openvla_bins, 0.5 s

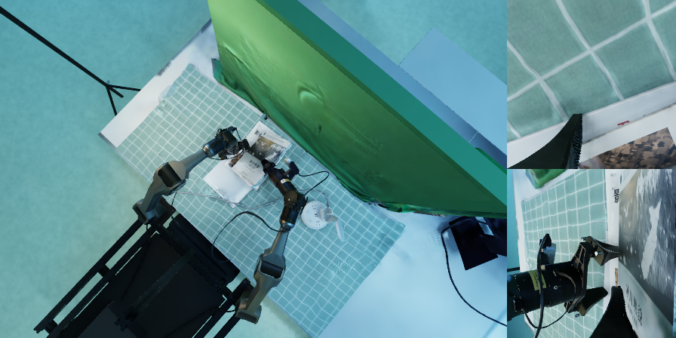R 60 -15 952, -41 -55 72, 49 53 69, 51. L -89 -84 1089, 7 16 98, 93 -37 -1, 99. Camera 1096, 0 -9 -100

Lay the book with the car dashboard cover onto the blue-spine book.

131 128 127 128 129 130 126 139 118 125 139 125 92 255
